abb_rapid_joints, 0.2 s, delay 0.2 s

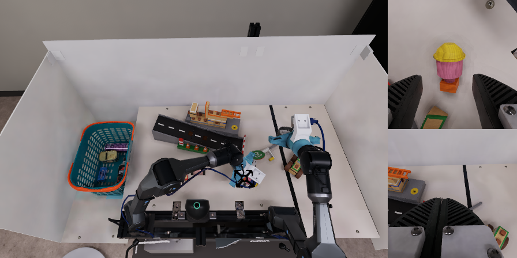R joints -4 46 -59 1 53 -1, 266 -295 305, 82 -3 -57, -2 -100 1, 0. L joints -66 118 -96 -13 52 72, 174 -184 72, 0 -40 -91, -76 59 -26, 59. Camera -196 35 1006, 56 2 -83, 0 -100 -2
T_ROB_R: MoveAbsJ [-4.1,46.0,-59.3,1.2,52.5,-1.5], vmax, fine, tool0;
T_ROB_R: g_MoveTo 0.0;
T_ROB_L: MoveAbsJ [-65.8,118.0,-95.8,-13.0,51.7,72.2], vmax, fine, tool0;
T_ROB_L: g_MoveTo 58.7;

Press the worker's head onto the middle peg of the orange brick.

T_ROB_L: MoveAbsJ [-66.0,118.9,-95.7,-13.0,50.9,72.1], vmax, fine, tool0;
T_ROB_L: g_MoveTo 59.5;
